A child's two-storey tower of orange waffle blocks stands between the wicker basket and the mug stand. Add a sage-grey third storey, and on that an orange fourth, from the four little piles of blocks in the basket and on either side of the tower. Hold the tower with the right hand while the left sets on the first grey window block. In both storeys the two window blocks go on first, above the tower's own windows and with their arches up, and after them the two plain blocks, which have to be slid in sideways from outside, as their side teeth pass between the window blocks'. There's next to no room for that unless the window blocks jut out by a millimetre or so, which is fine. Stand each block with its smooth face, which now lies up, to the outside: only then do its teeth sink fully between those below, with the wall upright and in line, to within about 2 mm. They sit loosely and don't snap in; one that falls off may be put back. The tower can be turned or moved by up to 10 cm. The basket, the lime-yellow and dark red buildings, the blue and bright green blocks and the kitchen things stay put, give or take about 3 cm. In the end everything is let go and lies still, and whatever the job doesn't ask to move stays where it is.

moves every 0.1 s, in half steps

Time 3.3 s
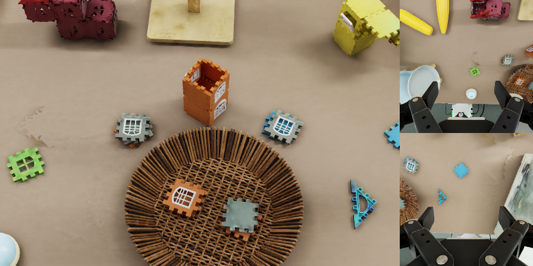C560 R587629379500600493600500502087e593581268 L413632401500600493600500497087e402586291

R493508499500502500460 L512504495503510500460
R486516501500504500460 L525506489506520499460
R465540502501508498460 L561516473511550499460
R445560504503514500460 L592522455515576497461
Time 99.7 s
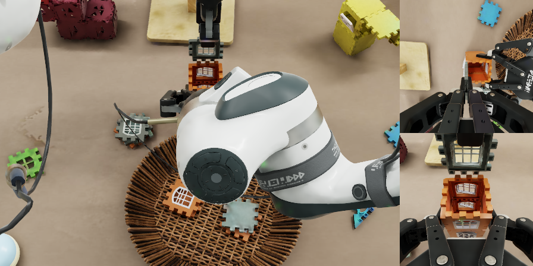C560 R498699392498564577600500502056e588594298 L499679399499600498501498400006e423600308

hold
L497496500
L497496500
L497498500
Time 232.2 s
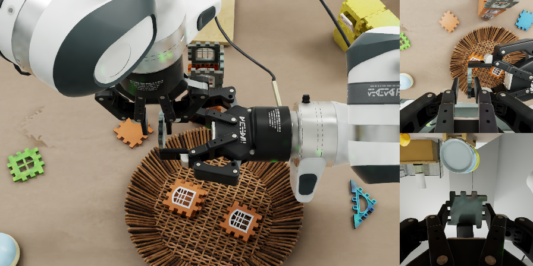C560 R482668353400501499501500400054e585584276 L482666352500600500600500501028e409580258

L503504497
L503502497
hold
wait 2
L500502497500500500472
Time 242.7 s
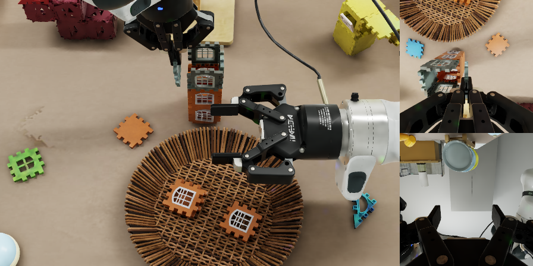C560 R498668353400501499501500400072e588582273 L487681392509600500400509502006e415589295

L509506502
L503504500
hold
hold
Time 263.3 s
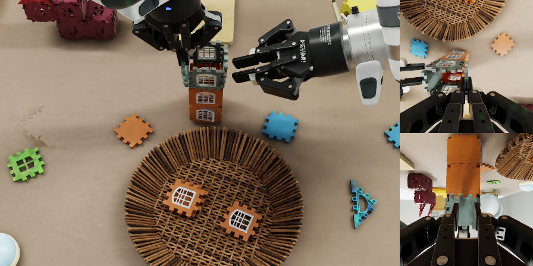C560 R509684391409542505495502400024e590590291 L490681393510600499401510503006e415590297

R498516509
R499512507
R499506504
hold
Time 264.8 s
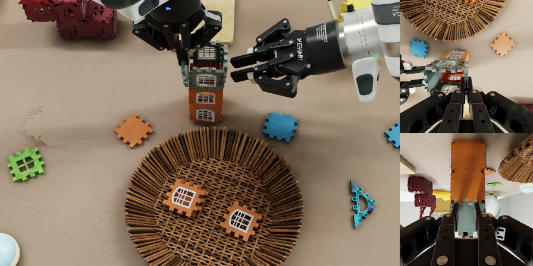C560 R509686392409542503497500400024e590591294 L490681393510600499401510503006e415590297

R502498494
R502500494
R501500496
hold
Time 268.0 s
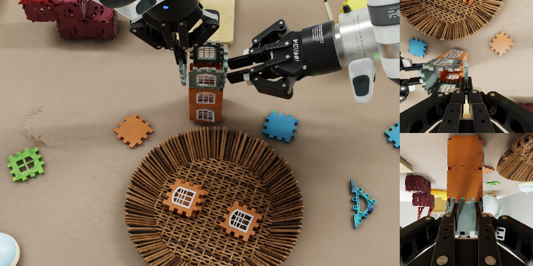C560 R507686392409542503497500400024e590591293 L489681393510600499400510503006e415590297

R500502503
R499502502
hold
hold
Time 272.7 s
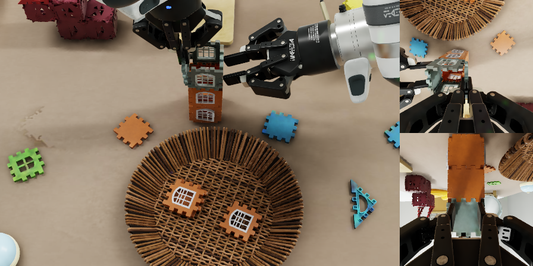C560 R506686392409542503497500400034e589591294 L490681393509600499400509503006e415591298

hold
hold
hold
hold
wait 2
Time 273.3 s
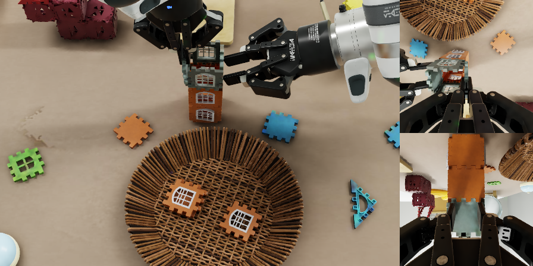C560 R506686392409542503497500400034e589591294 L490681393509600499401509505006e416591298

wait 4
L503500500
hold
hold
hold
L506500499
L506500499
L506500499
L506500499
L504500498
L503500500
hold
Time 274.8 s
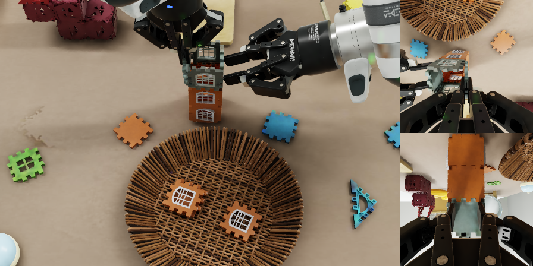C560 R506686392409542503497500400034e589591294 L491681393509600498401509506006e416591298

hold
hold
hold
hold
hold
L503502500
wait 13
L496502502
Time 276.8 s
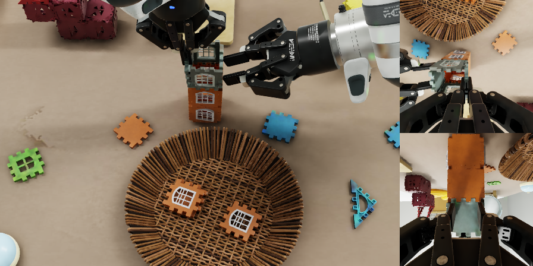C560 R506686392409542503497500400034e589591294 L491681393510600498401510505006e416591298

L496502502
L496502502
L496502502
L496502502
L496502502
L496502502
L496502502
L496502502
L496502502
L496502502
L496502502
L497502500
L497502500
L497502500
L497502500
L497502500
hold
L497500500
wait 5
L500500500500500503494
L500498500501500506494
L500498500501500508494
L502498501501500511494
L503498500499498510494
L501498498499496507494
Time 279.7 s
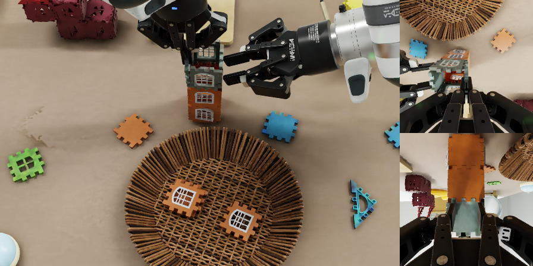C560 R506686392409542503497500400034e589591294 L491681393507600500401507507006e416591298

L500498500498496506494
L500498500498496506494
L500498500498496506494
L501498498497496503494
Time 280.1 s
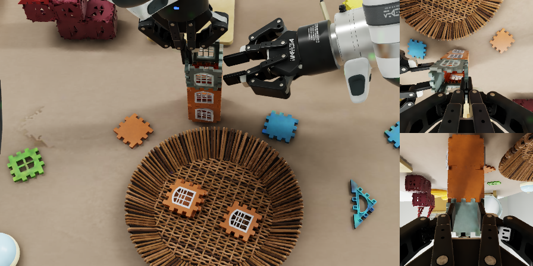C560 R506686392409542503497500400034e589591294 L491681393506600500400506507006e417592299

hold
hold
hold
hold
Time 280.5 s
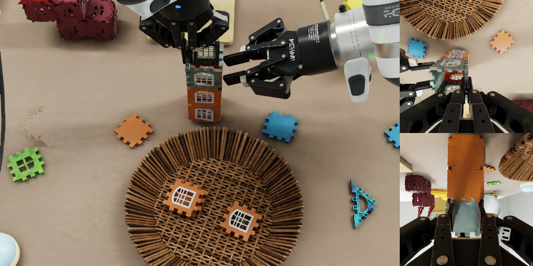C560 R506686392409542503497500400034e589591294 L491681394505600499400505505006e417592299

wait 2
L501498498500500503494
L501498498501500506494
L501496498501500508494
L503496500501500508494
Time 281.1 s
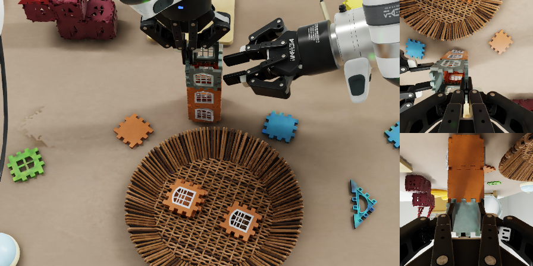C560 R506686392409542503497500400034e589591294 L491681393502600499400502505006e418593300

L503496500
L503496503
hold
hold
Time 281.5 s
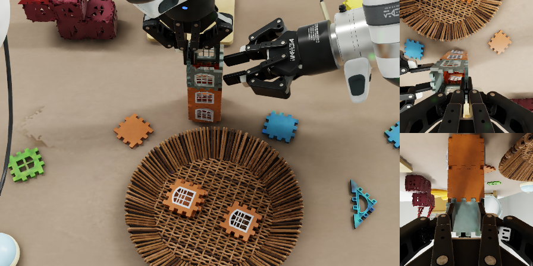C560 R506686392409542503497500400034e589591294 L492681393500600499400500505006e418593300

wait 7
L501498498
L501500498
L501500498
hold
hold
hold
hold
L501500498500500500522
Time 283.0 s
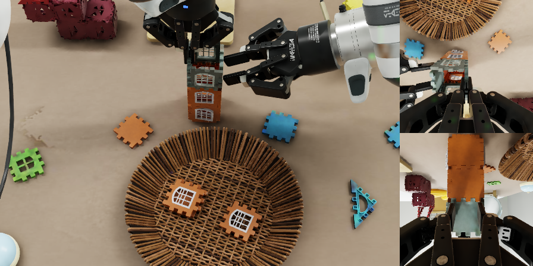C560 R506686392409542503497500400034e589591294 L492681393500600499400500505006e419593300

L501500498500500500522
L501500498500500500522
L500500500500500500510
hold
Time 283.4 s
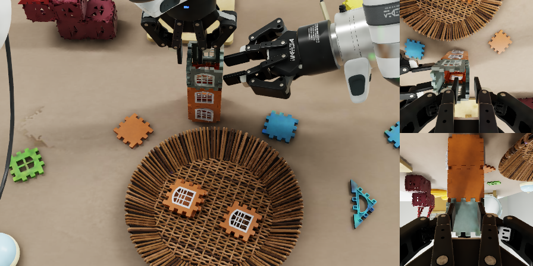C560 R506686392409542503497500400034e589591294 L492681393500600499400500505028e419593300

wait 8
R506498499 L500492500
R514496499 L500486500
R533486498 L500468500
R549476497 L498454499
R568466494 L498452496499500502540
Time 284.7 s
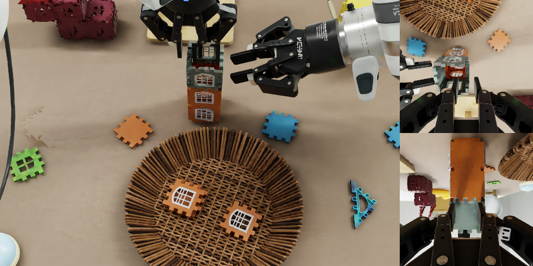C560 R510685393409541503497500400034e590591293 L492678394500600500400500505028e419593300

R579456490 L501456493500502500540
R571456474 L511472491500502500540
R559458458 L519484487499504502540
R535462427 L528492485497504500530
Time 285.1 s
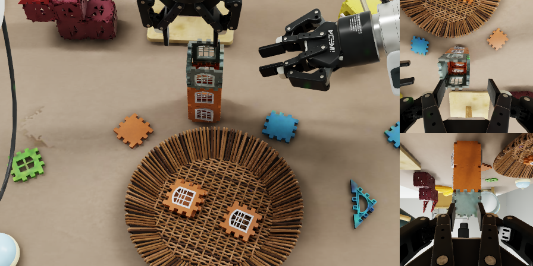C560 R520680391408540503497500400034e593588289 L493673394500600501400500505075e419593300

R514466405 L536496485497502500517
R501470383499502494538 L533500491
R495468371501502496538 L529504493
R491466365501504496538 L520516498
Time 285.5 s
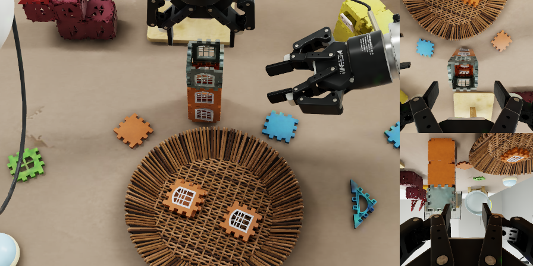C560 R520677377409541501499499400052e592584277 L497673392500600501400500506086e420593300

R487466362503504497525 L514524499
R488468368504504498513 L510536501
R488468373504506498500 L510546501
R492474397504506498500 L510550501
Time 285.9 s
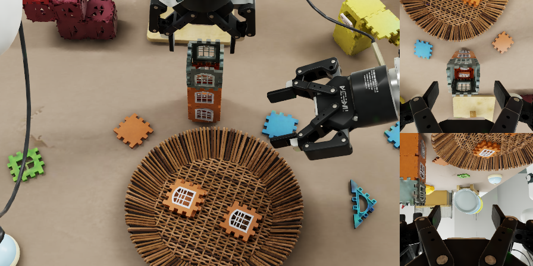C560 R519674360409542500499499400072e589580260 L497677392499600499400499505086e421595301

R494478417504506498500 L510552501
R495482446503506500500 L511546499
R497486469 L508538499
R496490486 L508524499
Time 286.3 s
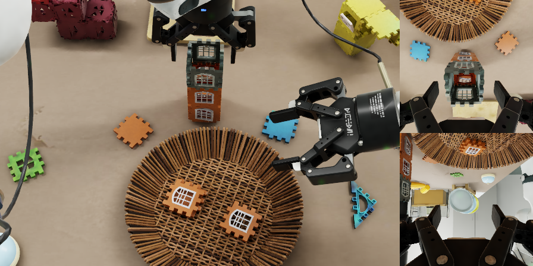C560 R519672352409542502498501400072e589580249 L497683392499600498400499506086e421596303

R495492493 L507516501
R494492498 L507510501
R493492499 L507508501
R494492498 L506508499
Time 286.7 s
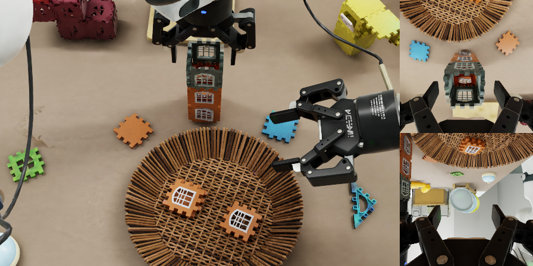C560 R518671351409541503497500400072e588580248 L497683393499600498400499506086e421596303

R494494498 L506508499
R497498497 L504508498
L503504497
R500504503
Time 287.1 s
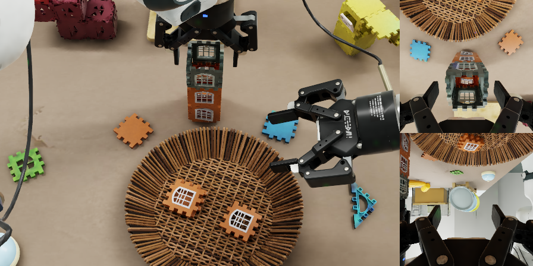C560 R518670350409541503497500400072e588580247 L498685393500600499400500506086e421596303

R502504504
R501504506 L497496500
R501504506 L496496499
R501504506 L496496499
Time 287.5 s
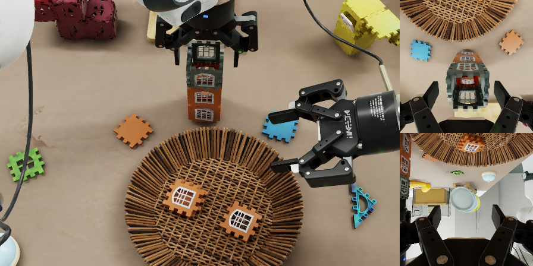C560 R518671351409542503496500400072e588580247 L498685393500600499400500506086e421596303

R500504503 L496496499
L498498499
hold
hold
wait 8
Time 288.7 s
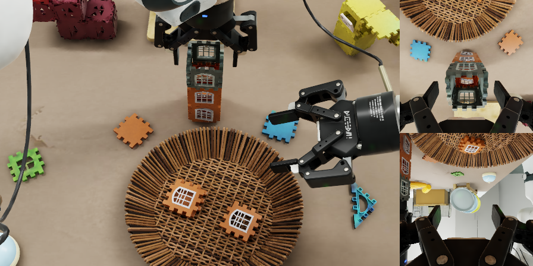C560 R518671351409542503496500400072e588580247 L498685392500600500400500506086e421596303

hold
hold
L500500500500500500475
L500500500500500500475
L500500500500500500476
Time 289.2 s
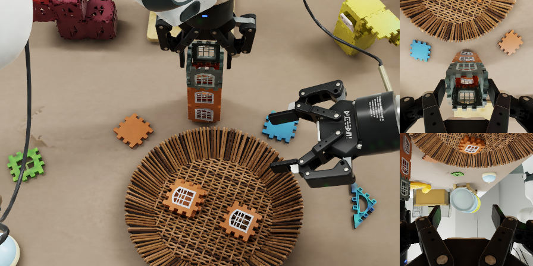C560 R518671351409542503496500400072e588580247 L498685392500600500400500506064e421596303

L500500500500500500493
hold
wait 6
L500500500500500500492
L500500500500500500492
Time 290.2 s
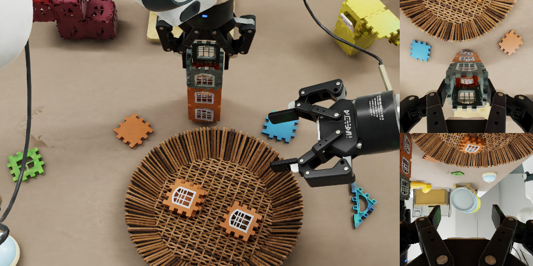C560 R518671351409542504496500400072e588580247 L498684392500600500400500506057e421596303

L500500500500500500493
hold
hold
hold
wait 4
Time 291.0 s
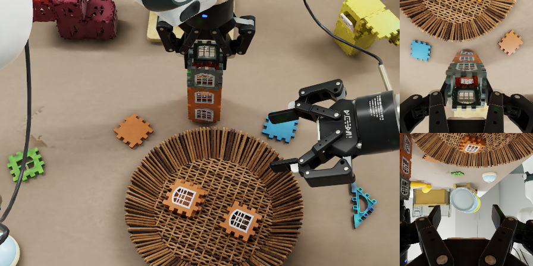C560 R518671351409542504496500400072e588580247 L498684392500600500400500506054e421596303

L500500500500500500533
L500500500500500500533
L500500500500502500532
L500500500500500500519
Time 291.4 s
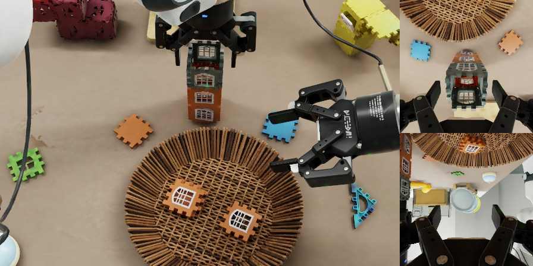C560 R518671351409542503496500400072e588580247 L498684392500600500400500506084e421595303

L500500500500500500506
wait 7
L500494500
L500488500
L500476500
L500464500500496500500
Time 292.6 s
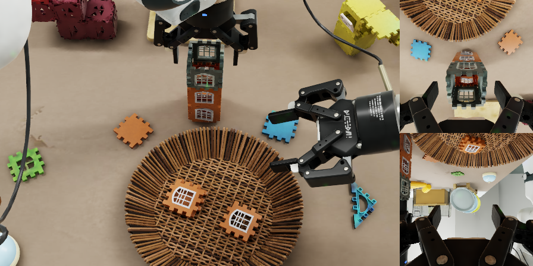C560 R518671351409542503496500400072e588580247 L498683393500600500400500506087e421595302

L500462500500476500500
L500464497499454502500
L498476496496422502500
L502486494494396501500
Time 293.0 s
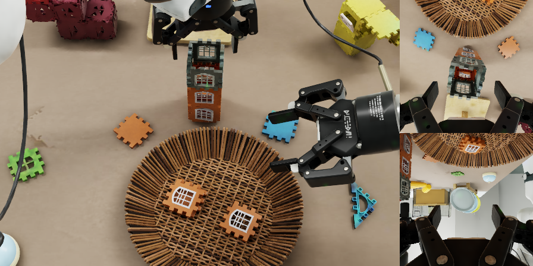C560 R518671351409542503496500400072e588580247 L498679393500600502402501481087e421594301

L504492493496376499500
L505494494494366498500
L504494493494362498500
L504494493494360498500
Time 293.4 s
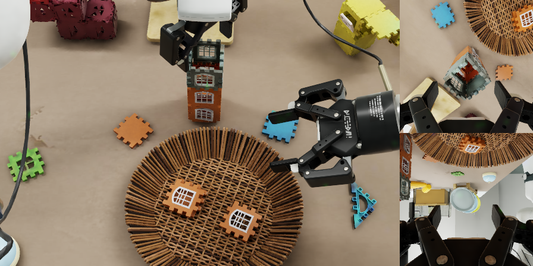C560 R518671351409542503496500400072e588580247 L497679393500600502434502425087e422594300

L505494491493372499500
L505494491493384499500
L508500491493414499500
L508506491494438501500
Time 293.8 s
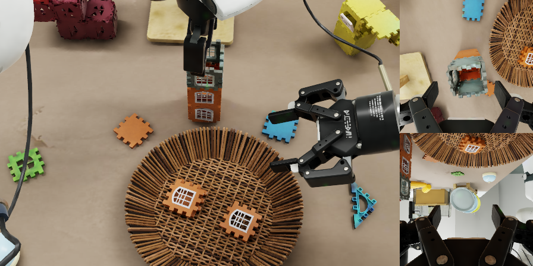C560 R518671351409542503496500400072e588580247 L497679393500600502482502402087e423594299

L506516490494464501500
L506526490493480499500
L506532490493490499500
L508532494494494498500
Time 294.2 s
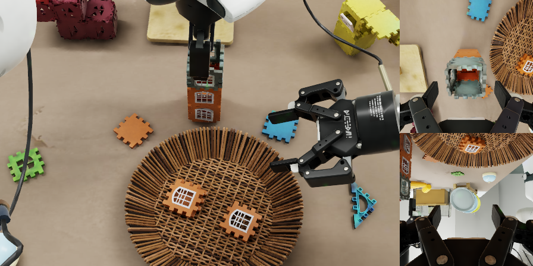C560 R518671351409542503496500400072e588580247 L496681392499600502492501400087e423594299

L511526496495496496500
L514520499497496497500
L514516499
L516512500
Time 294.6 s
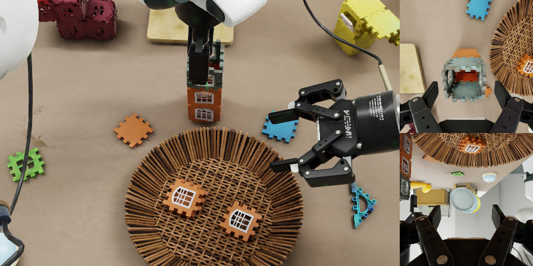C560 R518671351409542503496500400072e588580247 L496683392498600501493501400087e424594300

L516512500
L516510500
L514510502
L514510502
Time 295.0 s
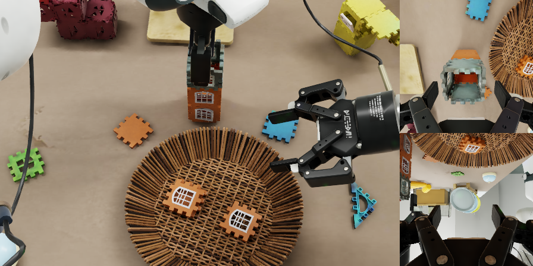C560 R518671351409542503496500400072e588580247 L497684392498600501493500400087e424595300

L510506503
L507502504
L505498504
L505496504
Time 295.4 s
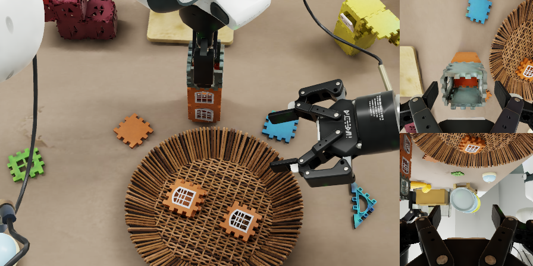C560 R518671351409542503496500400072e588580247 L498685392499600500494500400087e424595301

L502496501
hold
hold
hold
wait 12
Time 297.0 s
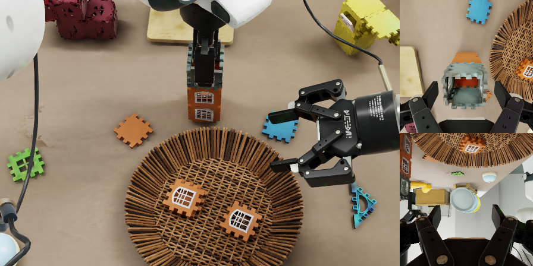C560 R518671351409542503496500400072e588580247 L498685392499600500494500400087e424595301

L500500500500500500481
L500498500500500500481
L500498500500500500482
hold
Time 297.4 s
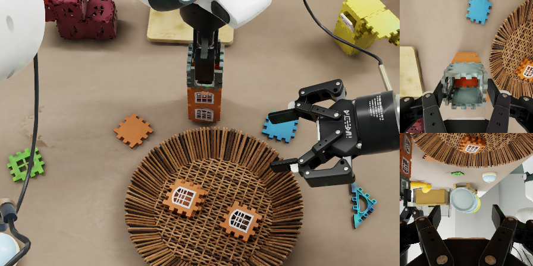C560 R518671351409542503496500400072e588580247 L498685392499600500494500400068e424595301

hold
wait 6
L500500500500500500495
L500500500500500500495
L500500500500500500495
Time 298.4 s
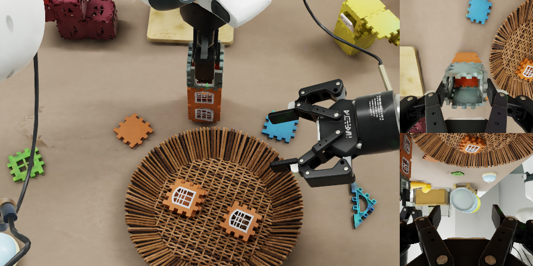C560 R518671351409542504496500400072e588580247 L498684392499600500494500400063e424595301

hold
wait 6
L500500500500500500495
L500500500500500500495
L500500500500500500495
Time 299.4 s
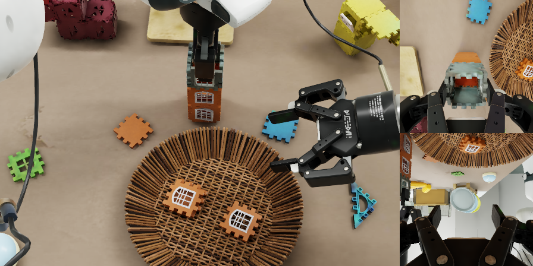C560 R518671351409542504496500400072e588580247 L498684392499600500494500400058e424595301

hold
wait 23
L500500500500500500495
L500500500500500500495
hold
